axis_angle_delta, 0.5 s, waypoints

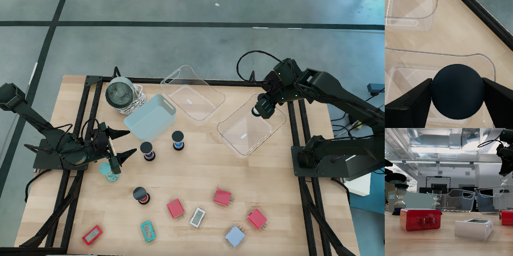R 173 -258 201, 33 40 -86, 76 -65 -1, 46. L 9 221 158, 42 -89 -16, 90 43 -7, 73. Camera -331 2 1014, 42 0 -91, 2 -100 1

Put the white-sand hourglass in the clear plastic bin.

right position: -0.1 0.1 -8.6; rotation: -0.19 0.08 0.98 0.5; gripper: 0.1
left position: 3.9 -12.4 -1.3; rotation: 0.94 0.26 -0.22 32.9; gripper: 7.2
